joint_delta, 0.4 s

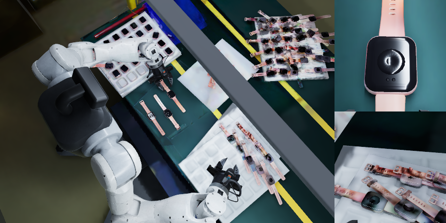R joints -111 -68 136 -113 -1 37 68, 357 -403 218, 76 31 -57, 37 -93 -1, 41. L joints 70 -55 -54 -80 12 13 -67, 384 110 20, 1 -56 -83, -100 -2 0, 41. Camera 90 -350 1278, 16 26 -95, 83 -56 -1

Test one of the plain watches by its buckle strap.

R500500500500500500500499 L500494503514503491505499
